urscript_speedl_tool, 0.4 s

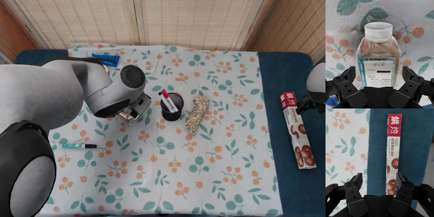R 467 662 281, 0 100 -1, 100 0 4, 62. L -183 813 379, -28 94 19, -57 -1 -82, 85. Camera 865, -2 91 40, 100 2 0

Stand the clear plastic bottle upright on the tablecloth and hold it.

speedl(in_tool([0.000, 0.000, 0.000, 0.00, 0.00, 0.00]), a=5) # right
rq_move(70) # right
speedl(in_tool([0.001, 0.000, 0.033, 0.00, 0.00, 0.00]), a=5) # left
rq_move(0) # left
